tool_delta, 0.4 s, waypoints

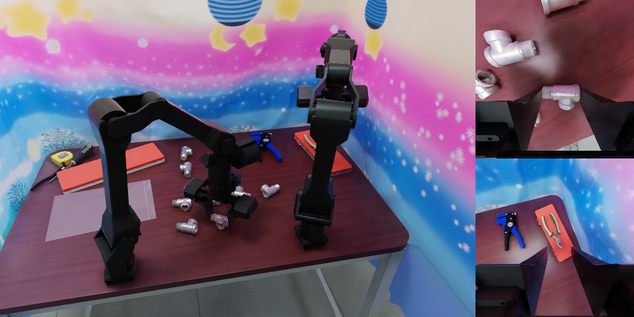R 265 474 907, 13 88 46, 99 -7 -14, 37. L -46 658 658, -1 100 -2, 89 0 -45, 50. Camera 676, 0 58 82, 100 0 0

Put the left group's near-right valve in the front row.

R500500500500500500501 L499499502500500500464
